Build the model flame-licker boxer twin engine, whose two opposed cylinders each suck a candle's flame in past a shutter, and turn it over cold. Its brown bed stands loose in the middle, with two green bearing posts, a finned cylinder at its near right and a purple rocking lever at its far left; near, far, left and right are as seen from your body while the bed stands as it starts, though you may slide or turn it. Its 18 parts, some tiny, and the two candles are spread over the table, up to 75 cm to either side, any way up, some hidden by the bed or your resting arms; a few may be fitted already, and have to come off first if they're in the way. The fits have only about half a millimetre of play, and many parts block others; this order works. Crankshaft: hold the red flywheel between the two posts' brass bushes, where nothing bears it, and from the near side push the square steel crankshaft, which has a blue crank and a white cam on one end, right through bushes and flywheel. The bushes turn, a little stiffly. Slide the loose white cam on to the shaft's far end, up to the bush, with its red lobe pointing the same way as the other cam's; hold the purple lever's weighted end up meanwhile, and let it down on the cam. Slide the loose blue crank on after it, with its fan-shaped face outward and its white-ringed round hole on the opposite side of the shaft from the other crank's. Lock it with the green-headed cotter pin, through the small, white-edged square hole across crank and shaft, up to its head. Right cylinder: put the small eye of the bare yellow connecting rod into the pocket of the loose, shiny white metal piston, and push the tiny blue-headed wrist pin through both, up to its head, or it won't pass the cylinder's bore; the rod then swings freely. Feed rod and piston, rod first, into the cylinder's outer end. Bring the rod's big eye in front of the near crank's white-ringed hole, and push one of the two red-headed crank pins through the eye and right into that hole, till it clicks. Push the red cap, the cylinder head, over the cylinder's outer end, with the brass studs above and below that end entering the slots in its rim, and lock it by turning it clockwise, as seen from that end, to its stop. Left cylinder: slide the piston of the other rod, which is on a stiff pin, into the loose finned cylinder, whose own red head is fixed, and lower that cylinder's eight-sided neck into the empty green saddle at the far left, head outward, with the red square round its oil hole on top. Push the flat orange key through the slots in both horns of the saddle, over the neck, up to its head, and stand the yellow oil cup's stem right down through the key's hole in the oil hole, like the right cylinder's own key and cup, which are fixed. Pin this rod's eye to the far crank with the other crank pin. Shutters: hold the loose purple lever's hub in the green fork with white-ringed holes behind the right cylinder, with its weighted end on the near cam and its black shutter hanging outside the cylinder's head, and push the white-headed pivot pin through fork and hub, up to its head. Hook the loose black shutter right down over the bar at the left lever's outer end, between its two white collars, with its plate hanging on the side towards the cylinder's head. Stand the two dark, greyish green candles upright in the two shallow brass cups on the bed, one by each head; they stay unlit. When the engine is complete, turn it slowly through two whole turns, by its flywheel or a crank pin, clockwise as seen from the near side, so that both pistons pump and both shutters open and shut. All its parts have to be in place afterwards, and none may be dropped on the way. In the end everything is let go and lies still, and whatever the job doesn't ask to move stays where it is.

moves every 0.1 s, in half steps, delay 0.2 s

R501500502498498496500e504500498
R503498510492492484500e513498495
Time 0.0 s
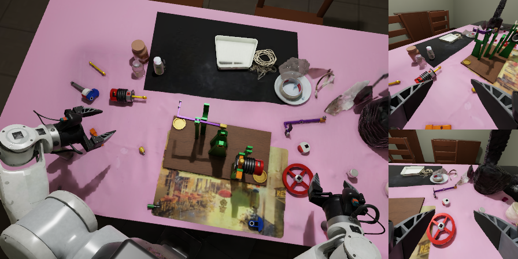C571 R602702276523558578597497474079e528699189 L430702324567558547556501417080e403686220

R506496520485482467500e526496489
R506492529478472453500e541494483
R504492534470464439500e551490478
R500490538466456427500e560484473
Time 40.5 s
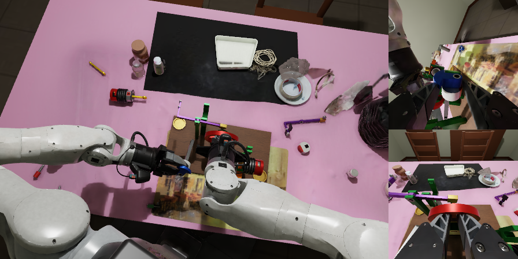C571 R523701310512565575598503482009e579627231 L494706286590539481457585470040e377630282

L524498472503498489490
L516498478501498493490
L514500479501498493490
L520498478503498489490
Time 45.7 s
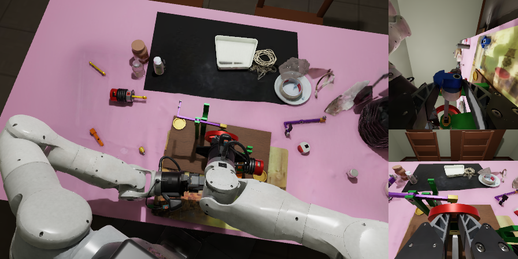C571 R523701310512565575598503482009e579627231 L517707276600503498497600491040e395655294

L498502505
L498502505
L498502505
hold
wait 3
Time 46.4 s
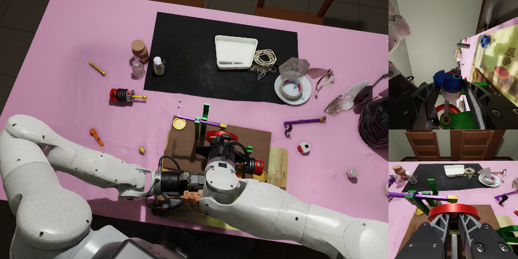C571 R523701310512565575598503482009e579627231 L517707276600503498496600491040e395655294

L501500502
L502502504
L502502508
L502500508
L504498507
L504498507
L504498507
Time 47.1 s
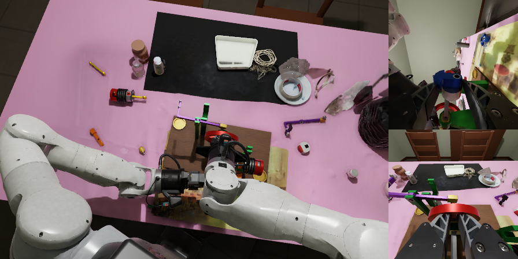C571 R523701310512565575598503482009e579627231 L517708278600504498496600491040e395655294

L502500508
L502500508
L502500508
L501500506
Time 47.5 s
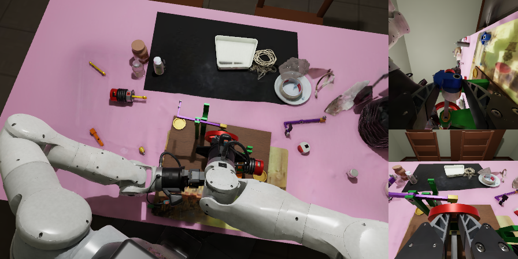C571 R523701310512565575598503482009e579627231 L518707279600504498496600491040e395655294

L503500505
L504500507
L502500508
L501500506
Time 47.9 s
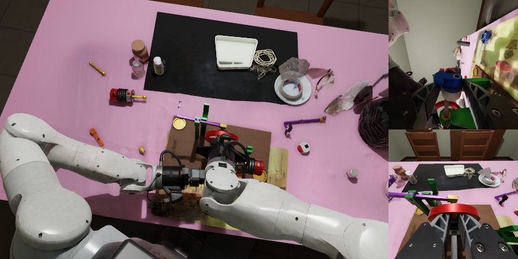C571 R523701310512565575598503482009e579627231 L518708281600504498496600491040e395655295

L503500505
L502500504
hold
hold
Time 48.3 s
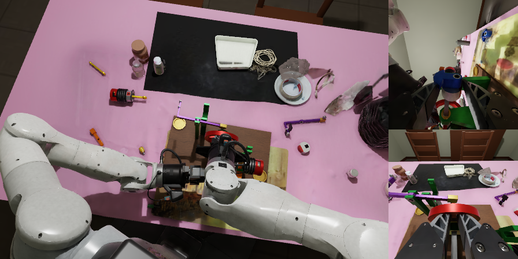C571 R523701310512565575598503482009e579627231 L518708282600504498496600491040e396655295

hold
L503500510
L506500520
L505500527
L505500536
L504500529
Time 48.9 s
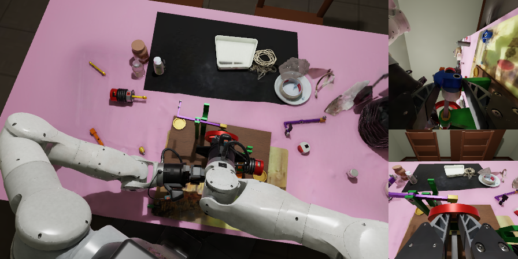C571 R523701310512565575598503482009e579627231 L519707284600503498496599490040e396655295

L504500525
L504500525
L504500529
L503500528
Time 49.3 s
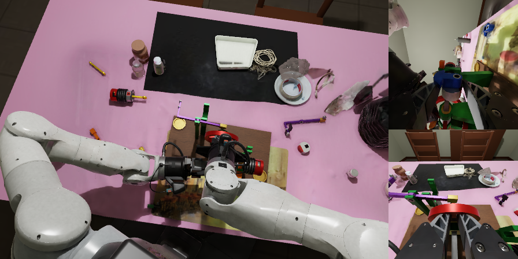C571 R523701310512565575598503481009e579627231 L520707287600503497496599490040e397654296

L504500534503494501490
L503498537503494501490
L503498541504494500490
L504500538504494500490
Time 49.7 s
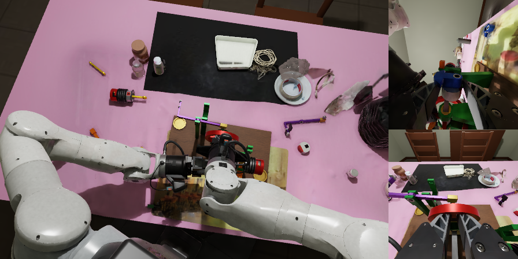C571 R523701311513565575598502481009e579627231 L520707289600503496496599489040e397654296

L502498517
L501498515
L503498514
L503498514
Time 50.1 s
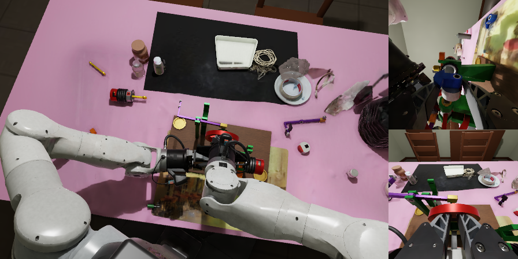C571 R523701311513565575598502481009e579627231 L521708294600504498496600491040e398654297

L502498512
L501498511
L501498511
L501498511
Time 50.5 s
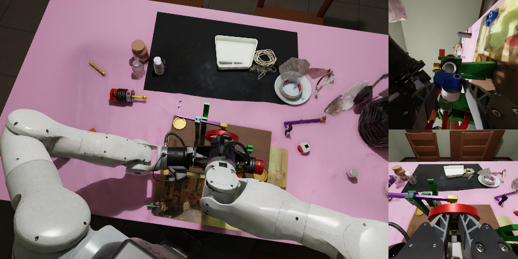C571 R523701311513565575598502481009e579627231 L521708296600504498496600491040e398654297

L502498512
L501498511
L501498511
L502498508
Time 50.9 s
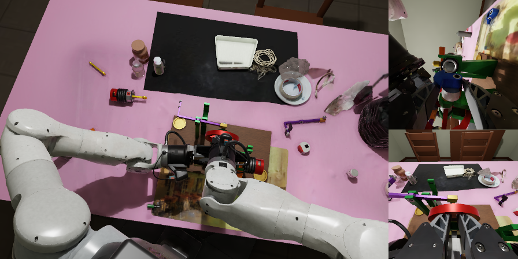C571 R523701311513565575598503481009e579627231 L522708298600504498496600491040e398654297

L501498511
L501498511
L501498511
L500498509
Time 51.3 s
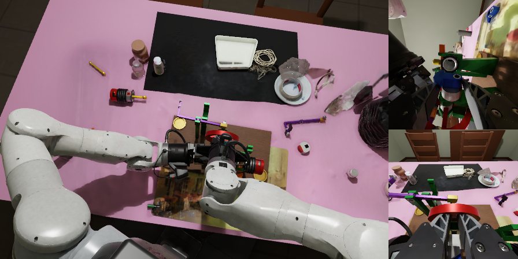C571 R523701311513565575598503481009e579627231 L522708299600504498496600491040e399654297

L501498506
hold
hold
hold
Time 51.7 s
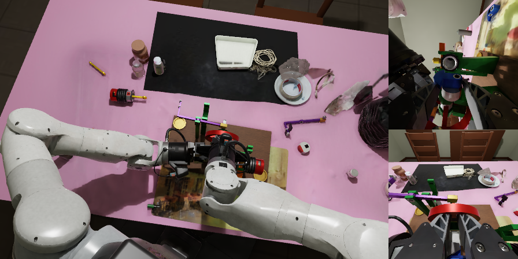C571 R523701311513565575598503481009e579627231 L522708300600504498496600491040e399654298

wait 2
L500498500
L502498499499500498514
L501498497499500498507
L499500498500500500505
L499504494
L499504494
L499504494
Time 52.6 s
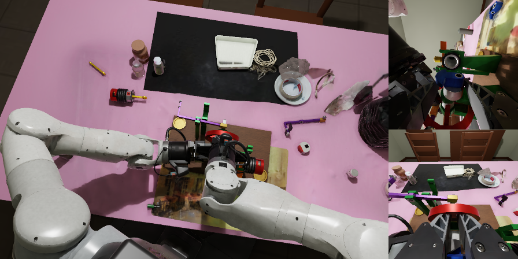C571 R523701311513565575598503481009e579627231 L522707301600503499497600492047e399654298

L499504494
L495504494
L492504493
L489504492
L488502490
L488504490
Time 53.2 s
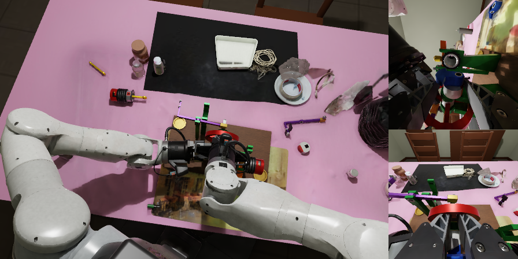C571 R523701311513565575598503481009e579627231 L522707301600503500497600492047e398653297

L488504490
L490504489
L491504491
L491504491
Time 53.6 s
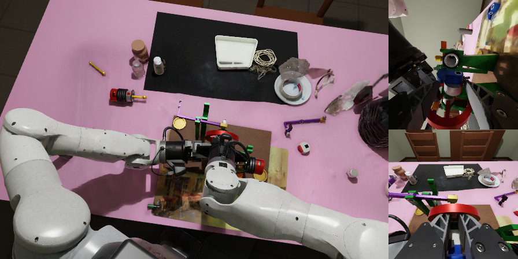C571 R523701311513565575598503481009e579627231 L520707301600503500497600492047e397653297

L490504489
L490504489
L490504489
L490506489
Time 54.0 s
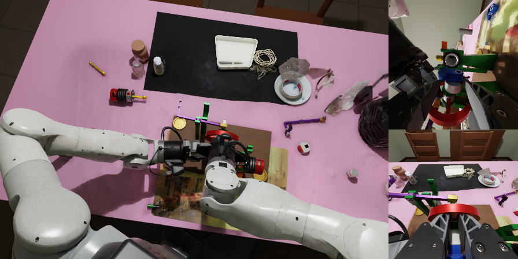C571 R523701311513565575598503481009e579627231 L518706301600503500497600492047e396652297

L490506489
L490506489
L491504491
L494506489
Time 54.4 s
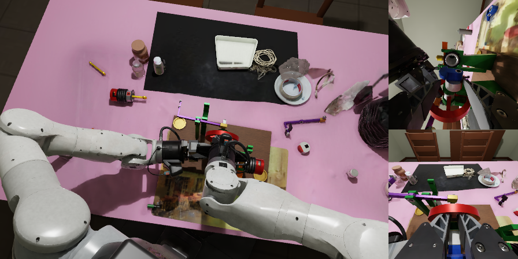C571 R523701311513565575598503481009e579627231 L517706301600503500497600492047e396651296

L496506488
L497506490
L497504490
L497504490
L497504490
L497506490
L497506490
L499504494
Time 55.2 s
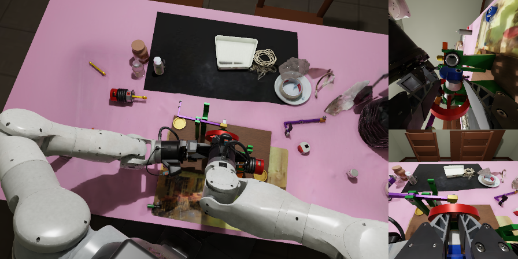C571 R523701311513565575598503481009e579627231 L516707301600503499497600492047e395651296

L499504494
L499504494
L499504494
L499504494
L500502496
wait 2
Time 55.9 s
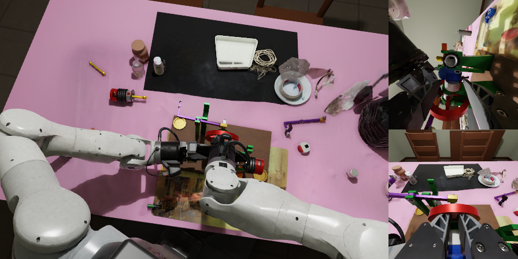C571 R523701311513565575598503481009e579627231 L516707300600503499497600491047e395651296

R499502498500502500514
R499502498500502500507
hold
R505500502
R505500502
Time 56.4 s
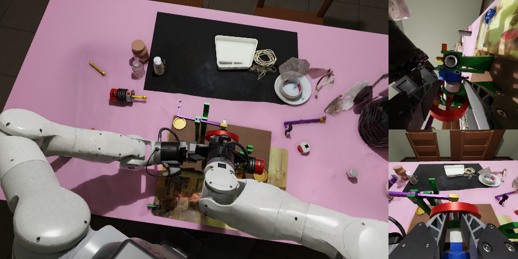C571 R522701310512565575598503481016e579627232 L516707300600503499497600491047e395651296

R504500503
R504500503
R504498500
R504496498
R503490492
R504484486
R503480485
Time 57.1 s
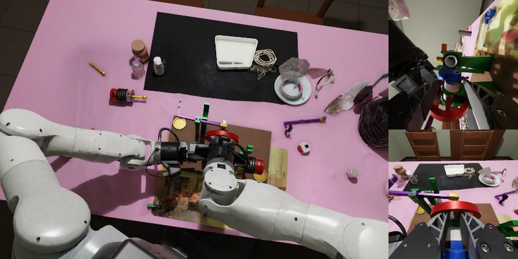C571 R522701309512565575598503481016e579626231 L516707300600503499497600491047e395651296

R503480485
R505486493
R506492499
R508496503
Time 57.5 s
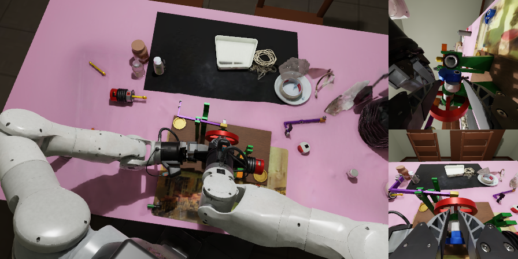C571 R521698306512565575598503481016e580625230 L516707300600503499497600491047e395651296

R506498503
R506498503
R506498503
R506498503
R506498503
R506498503
R504498503
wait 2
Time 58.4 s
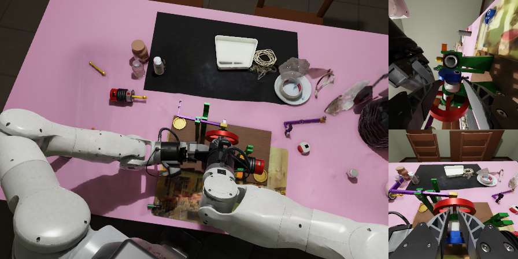C571 R522697306513565575598503481016e580625230 L516707300600503499497600491047e395651296

hold
L488500502493496504500
L477498503486490507500
L469496505482488509500
L479496502487492505500
L480496506488492507500
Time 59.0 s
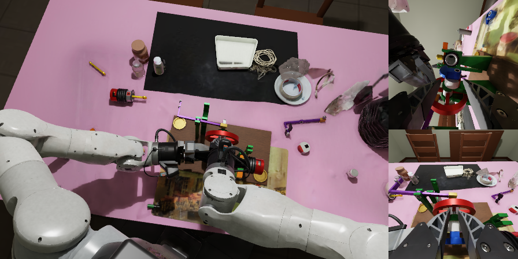C571 R522697306513565575598503481016e580625230 L513707301600507503494599485047e392649295

L477494508482490509500
L472490510482488509500
L481492508488492504500
L482492509488492504500
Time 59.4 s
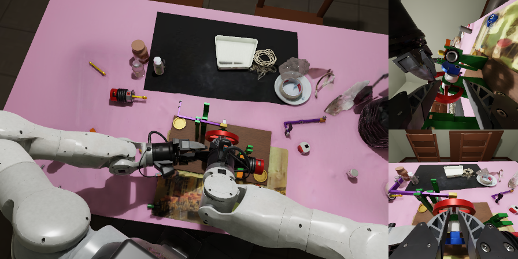C571 R522697306513565575598503481016e580625230 L509706301599513508489596473047e388645292

L477492512484490508500
L473488514482488509500
L483488511489492506500
L482488509489492506500
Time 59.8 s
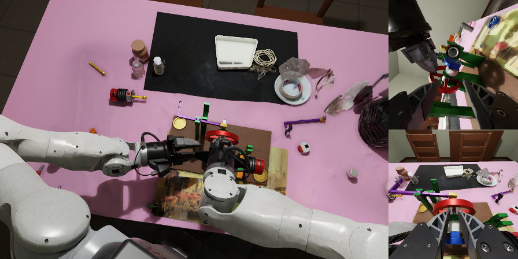C571 R522697306513565575598503481016e580625230 L504705303597520513486591462047e384640289

L478490514486490507500
L476488515484488508500
L483490511489492506500
L483488511489492506500
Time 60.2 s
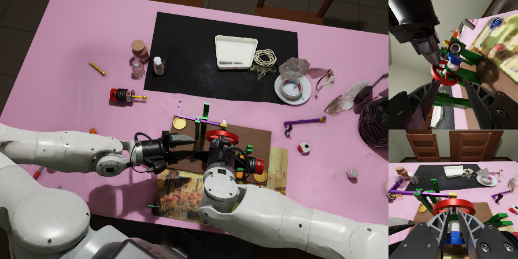C571 R522697306513565575598503481016e580625230 L499704305595528517484585450047e380634286

L478488514484490508500
L477486517484488508500
L484488513490492503500
L483488511489492506500
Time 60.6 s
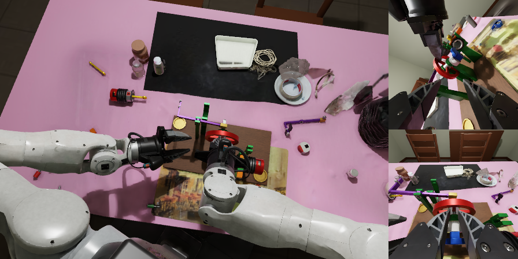C571 R522697306513565575598503481016e580625230 L496703307592534519483579441047e377630282

L478490514484490508500
L475484517484488508500
L484490513489492506500
L485488515489492506500
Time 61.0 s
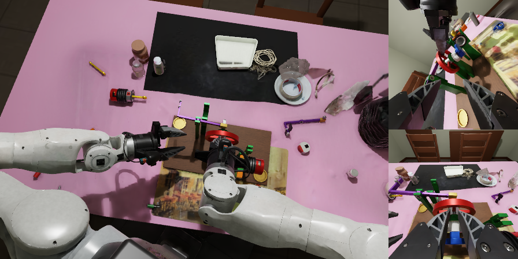C571 R522697306513565575598503481016e580625230 L491701309589541521483571432047e374626279

L479490516486490507500
L476486519486488507500
L484488513489492506500
L484488513489492506500
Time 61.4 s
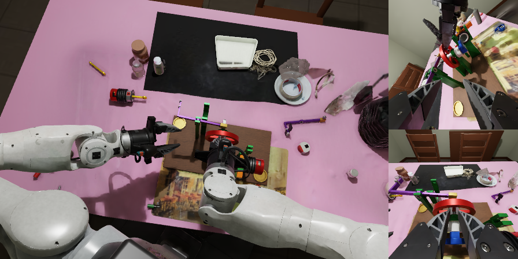C571 R522697306513565575598503481016e580625230 L487700311585548522484563424047e372623275

L479488516486488507500
L476486519484488508500
L485488515489492506500
L483488516490492507500
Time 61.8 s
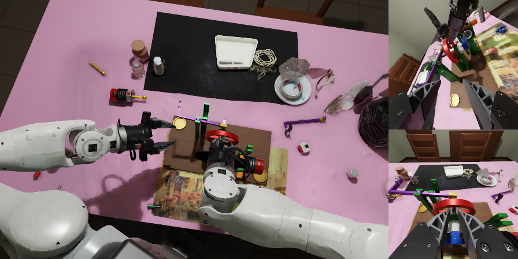C571 R522697306513565575598503481016e580625230 L483698313581555522487554417046e371620271

L478490514486490507500
L476486519486488507500
L483490516490492507500
L484488517490492507500
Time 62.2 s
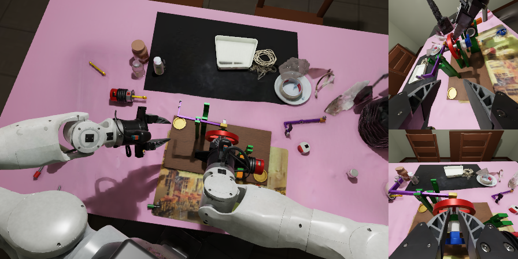C571 R522697306513565575598503481016e580625230 L479696315575562521490542410046e370618268

L479488520486488507500
L475486525484488508500
L482490518489492506500
L483490520491490505500
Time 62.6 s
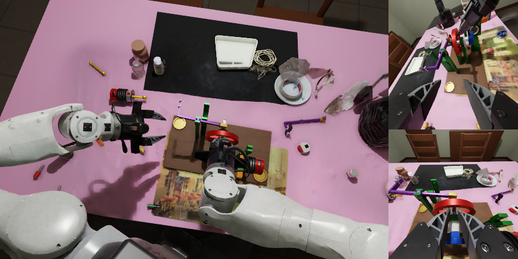C571 R522697306513565575598503481016e580625230 L475695317570569518493532405046e370618266

L480492517488490507500
L479490520489490508500
L481490519490490507500
L489492513495494503500
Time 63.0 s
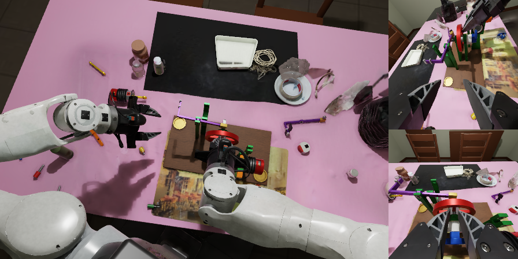C571 R522697306513565575598503481016e580625230 L472694319567573516497524403046e369618266

L490494512495496503500
L489494513491494505500
L490492515491492505500
L491494514493494504500
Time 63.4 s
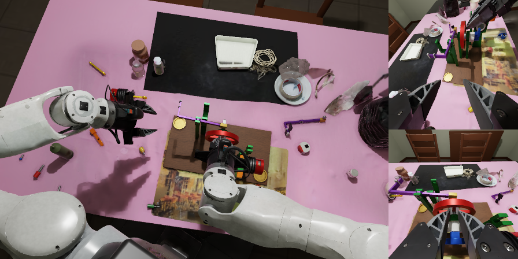C571 R522697306513565575598503481016e580625230 L469693321563577514501517401046e369618266

L490494512493496504500
L490494512495494503500
L493494513496494500500
L494496510496496500500
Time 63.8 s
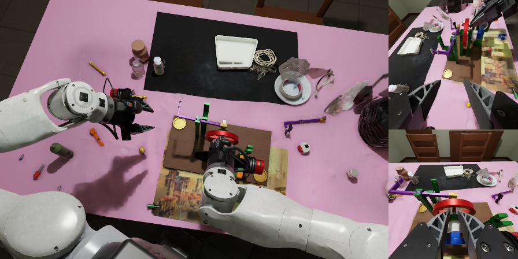C571 R522697306513565575598503481016e580625230 L467692323560579512504512401046e370619267

L494498510495496503500
L496498509495496503500
L496498509496496502500
L496498509495496503500
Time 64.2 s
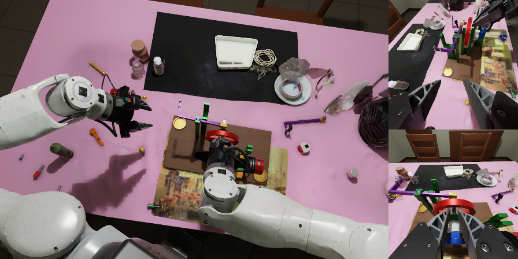C571 R522697306513565575598503481016e580625230 L466692324559580510506508401046e370619268

L496500509495496503500
L497498511496496502500
L496498509495496503500
L496498509495496503500
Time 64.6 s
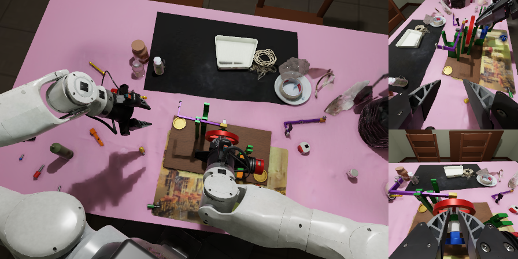C571 R522697306513565575598503481016e580625230 L465692325557582509508505400046e370620270

L497500511495496503500
L496500509495496503500
L497498508
L498498505
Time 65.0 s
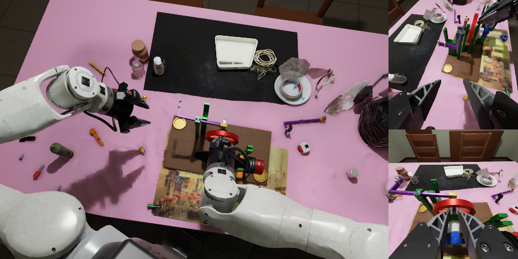C571 R522697306513565575598503481016e580625230 L464693326554584506511501401046e371621271

L500498504
L500498504
hold
hold
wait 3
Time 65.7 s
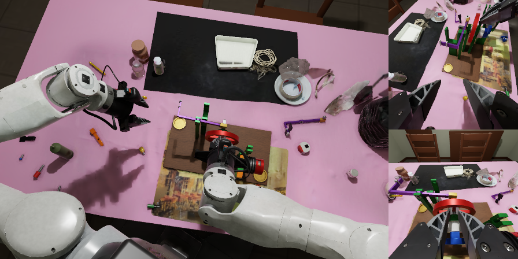C571 R522697306513565575598503481016e580625230 L463692327554584507511501401046e371621272

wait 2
R500500500500500500540
R500500500500500500540
R500500500500500500529
R500500500500500500510
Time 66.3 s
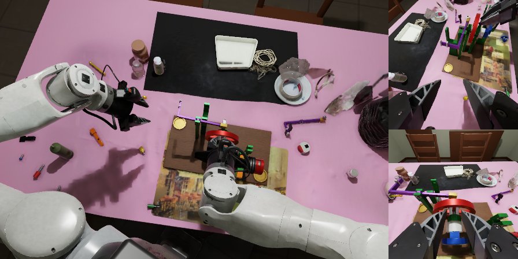C571 R522697306513565575598503481038e580625230 L463692327554584507511501401046e371621272

hold
hold
hold
hold
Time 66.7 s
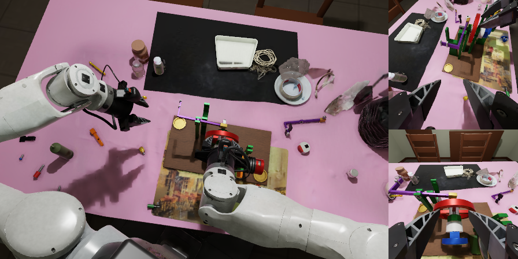C571 R522697306513565575598503481058e580624229 L463692327554584507511500401046e371621272

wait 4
R501470502e505484493
R501412502e509454479
R503392501e511446474
R506434503e506468481
R505482502
hold
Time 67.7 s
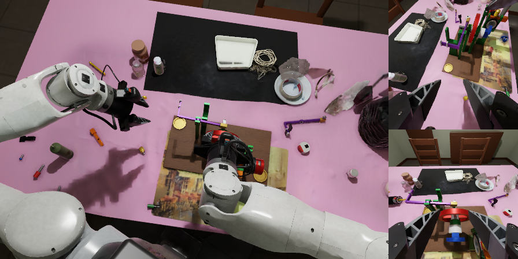C571 R521683306513565575598503481058e581618227 L463692327554584507511500401046e371621272

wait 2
R505502504e504502495
R515504524505502506500e508514489
R531508551511504512500e515528481
R559522569513508516500e519542472
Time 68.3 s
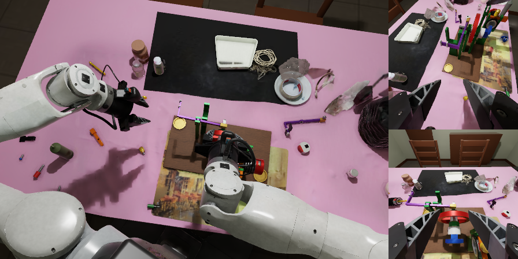C571 R522682308512563577598504481058e582619225 L463692327554584507511500401046e371621272

R587534576516512514500e522554464
R617550572517512511500e524562456
R642570559515512508500e521566446
R667592534512512501500e520566440
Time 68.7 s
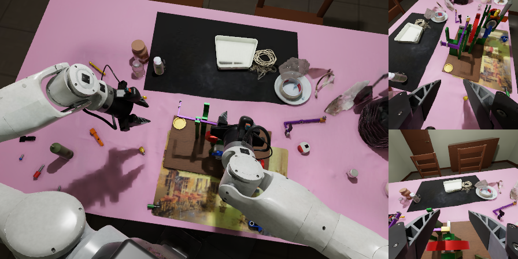C571 R537686325509553584596516479058e585627219 L463692327554584507511500401046e371621272

R676612505506508495500e516562435
R680630469499506489500e511556431
R673640438493502486500e508550430
R656642414487500484500e506542434
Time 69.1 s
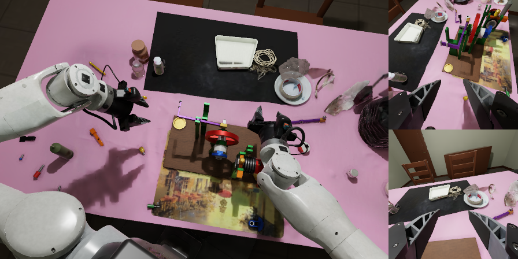C571 R569703329514546588596514478058e589638208 L463692327554584507511500401046e371621272

R635632400483498484500e502534440
R607614399482496487500e500524448
R581588413484498490500e499516460
R548556441489500497500e499510476
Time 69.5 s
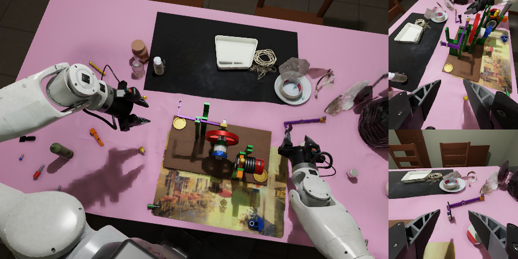C571 R596728313516552584598501481058e589645198 L463692327554584507511500401046e371621272

R517526473e499504489
R504508491
R501504497
R501504497
